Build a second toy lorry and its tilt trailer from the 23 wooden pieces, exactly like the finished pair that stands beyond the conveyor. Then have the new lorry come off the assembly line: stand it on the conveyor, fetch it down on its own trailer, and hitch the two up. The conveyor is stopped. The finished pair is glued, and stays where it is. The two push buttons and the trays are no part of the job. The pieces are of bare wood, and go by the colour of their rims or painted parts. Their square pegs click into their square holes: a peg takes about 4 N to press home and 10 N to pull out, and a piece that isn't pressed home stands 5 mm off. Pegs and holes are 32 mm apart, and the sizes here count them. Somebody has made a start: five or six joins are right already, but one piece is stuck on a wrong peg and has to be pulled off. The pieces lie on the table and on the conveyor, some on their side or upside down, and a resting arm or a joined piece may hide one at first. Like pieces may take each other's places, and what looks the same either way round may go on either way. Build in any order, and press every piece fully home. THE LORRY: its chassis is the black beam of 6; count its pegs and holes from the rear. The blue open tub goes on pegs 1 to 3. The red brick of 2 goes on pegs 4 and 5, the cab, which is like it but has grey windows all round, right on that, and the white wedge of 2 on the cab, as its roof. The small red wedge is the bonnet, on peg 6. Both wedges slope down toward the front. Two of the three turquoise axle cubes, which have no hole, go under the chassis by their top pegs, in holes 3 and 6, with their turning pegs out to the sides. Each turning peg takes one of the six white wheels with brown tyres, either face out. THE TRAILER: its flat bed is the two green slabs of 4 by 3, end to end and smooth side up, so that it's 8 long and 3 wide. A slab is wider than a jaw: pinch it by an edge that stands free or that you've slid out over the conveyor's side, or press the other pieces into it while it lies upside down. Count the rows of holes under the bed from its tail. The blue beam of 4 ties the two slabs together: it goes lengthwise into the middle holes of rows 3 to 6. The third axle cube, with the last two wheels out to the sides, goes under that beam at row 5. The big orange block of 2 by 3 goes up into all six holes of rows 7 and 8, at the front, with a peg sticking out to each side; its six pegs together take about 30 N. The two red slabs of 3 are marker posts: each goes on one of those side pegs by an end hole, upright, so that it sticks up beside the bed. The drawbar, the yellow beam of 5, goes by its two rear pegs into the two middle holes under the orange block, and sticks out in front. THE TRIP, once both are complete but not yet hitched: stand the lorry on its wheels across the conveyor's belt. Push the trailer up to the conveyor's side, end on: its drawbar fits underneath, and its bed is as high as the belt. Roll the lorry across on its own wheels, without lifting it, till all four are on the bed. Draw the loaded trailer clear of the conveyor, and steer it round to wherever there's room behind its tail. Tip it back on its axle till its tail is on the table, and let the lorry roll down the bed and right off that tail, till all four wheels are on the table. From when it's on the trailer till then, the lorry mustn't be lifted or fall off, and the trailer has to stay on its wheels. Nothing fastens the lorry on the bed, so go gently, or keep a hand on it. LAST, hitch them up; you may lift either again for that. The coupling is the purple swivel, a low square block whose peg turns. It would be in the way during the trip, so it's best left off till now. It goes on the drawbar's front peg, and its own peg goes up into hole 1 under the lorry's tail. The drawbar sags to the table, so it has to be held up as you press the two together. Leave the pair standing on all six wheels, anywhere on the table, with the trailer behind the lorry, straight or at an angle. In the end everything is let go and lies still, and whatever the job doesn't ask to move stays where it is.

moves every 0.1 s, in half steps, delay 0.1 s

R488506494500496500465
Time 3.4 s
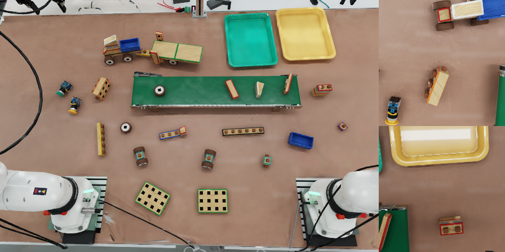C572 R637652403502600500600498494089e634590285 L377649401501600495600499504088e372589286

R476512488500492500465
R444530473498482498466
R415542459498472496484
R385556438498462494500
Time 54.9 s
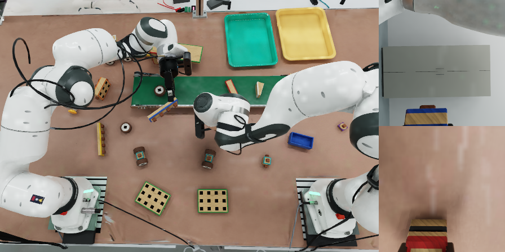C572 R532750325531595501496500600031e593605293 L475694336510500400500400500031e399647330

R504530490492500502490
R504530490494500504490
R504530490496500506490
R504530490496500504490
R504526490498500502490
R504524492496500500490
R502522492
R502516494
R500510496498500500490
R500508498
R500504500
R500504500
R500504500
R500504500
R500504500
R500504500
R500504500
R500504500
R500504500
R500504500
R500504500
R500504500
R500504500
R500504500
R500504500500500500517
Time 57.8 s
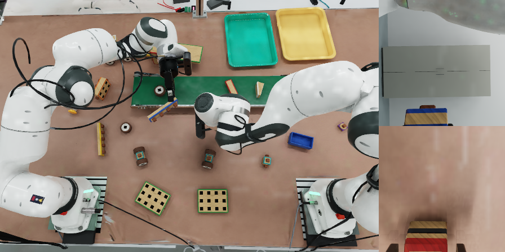C572 R533752325531595500497501600048e593606294 L475694336510500400500400500031e399647330

R494480500
R494478500
R494478500
R492472500
R490468500
R486446500
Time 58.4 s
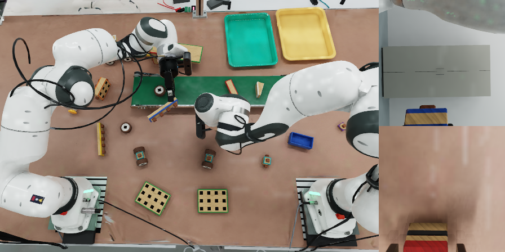C572 R533753325530595500497501600048e592606294 L475694336510500400500400500031e399647330

R486426498
R500392506500504498500 L502504492504502502490
R518366512500508498500 L504508484508502504490
R554352529498516498500 L517520456522508508490
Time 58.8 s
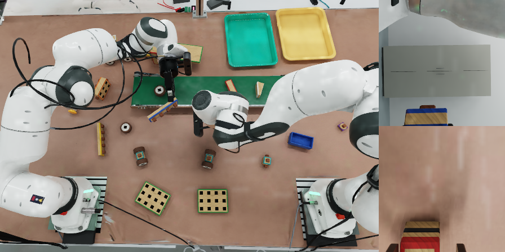C572 R531747327530595501498500600048e594604293 L475694336510500400501400500031e399646330

R585352543498522500500 L527530428532510510490
R619372558498528500500 L538544386550518515490
R643394564498532500500 L542554357562522517490
R659418564496536500500 L538560336570526521490
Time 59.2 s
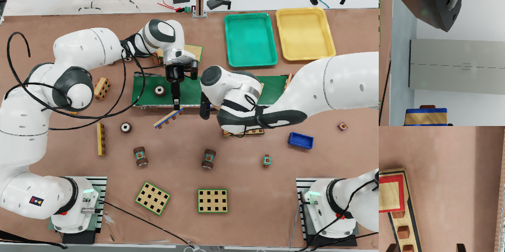C572 R540730337531595498511498599048e603597288 L481701328504518402507402482031e403638325

R663432564496538502500 L532564330574528521490
R659442562496540502500 L524566332576526523490
R653448562496540502500 L520570338576524525490
R649452560496540502500 L520572342576520527490
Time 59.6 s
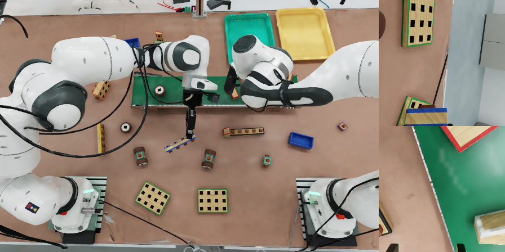C572 R565723353530595492532498595048e613593286 L491711304487553416510417446031e411619308

R643456562496540504500 L522572346574520527490
R641460564496540504500 L526572350574520525490
R637460566494540506500 L532572352574520525490
R621462564494536506500 L538572354574518523490
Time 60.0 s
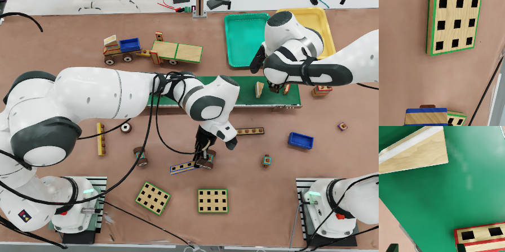C572 R589720366528595486552497585048e619592287 L498721280469578446509446416031e418609290

R603464559494532506500 L542574355574518523490
R567474545494524506500 L544570371566516521490
R536482530494516506500 L548570387558512521490
R504488512494508506500 L545562421542506517490
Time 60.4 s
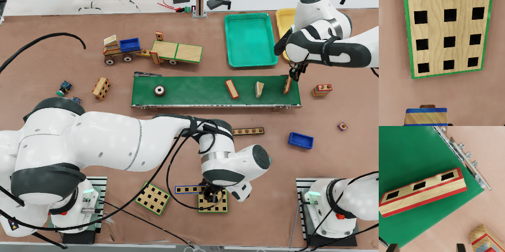C572 R609717377525595482566497575048e624592290 L503729257456589485501484401031e428611274

R486490500494504506500 L535554450530502516490
R480488494494500506500 L522540482516496512490
R480486492494500504500 L514526502508494510490
R480484492494500504500 L506514510502492508490
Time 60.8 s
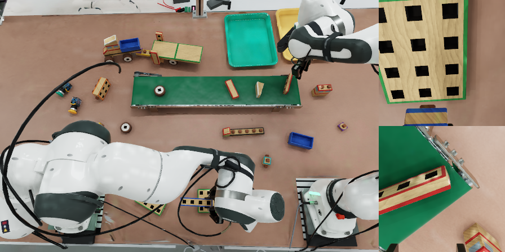C572 R611717379524595482568497573048e624593291 L507736247452588502496500400031e436618265

R480484492494500504500 L502508508502494506490
R482486494496500504500 L498506502500494506490
R486490496 L496508496500496506490
R492496496 L498510494500496506490
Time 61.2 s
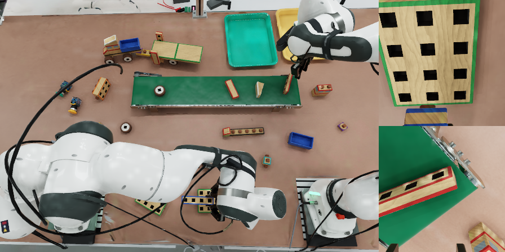C572 R609715378523595480569499573048e624593291 L508736249451587502497501400031e437620265

R498498496 L500510494
L502508494
L502504494
L500500496
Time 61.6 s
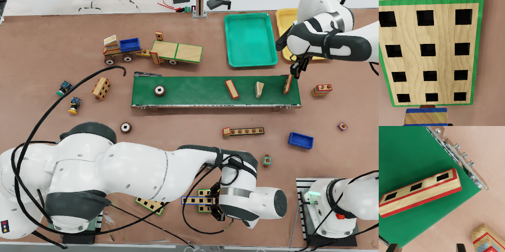C572 R608715378522595479568500573048e624593291 L508737249450586501499501400031e438622265

L500496498
L498494500
L498496502
L498496502
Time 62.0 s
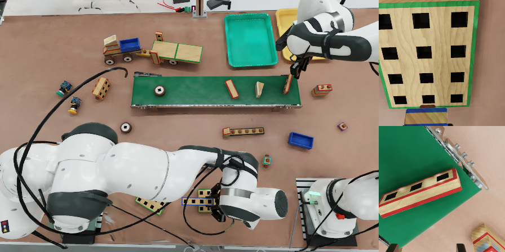C572 R608715378522595479568500573048e624593291 L508738248449586501499500400031e439623265

L496498502
L496498502
L496498502
L496498502
L496498502
L498502502
L498506502
L500516504500498500490
L500528504
L502538504500496500490
L504548504
L506550502
L508548502
L510540500
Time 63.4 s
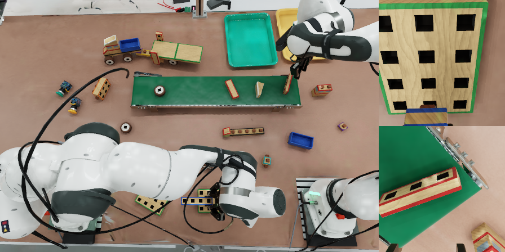C572 R608715377522595479568500573048e624593291 L507741249448586500500500400031e440624266

L512534500
L512528500
L512524502
L512520502
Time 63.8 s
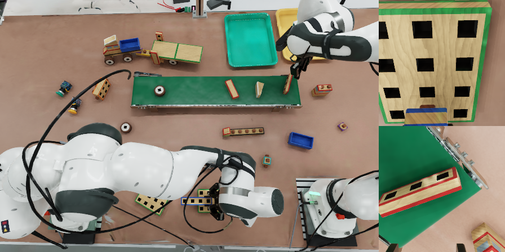C572 R608715377522595479568500573048e624593291 L507744249448585500500500400031e440626266

L512520502
L512520502
L512518500
L510516500
L508512500
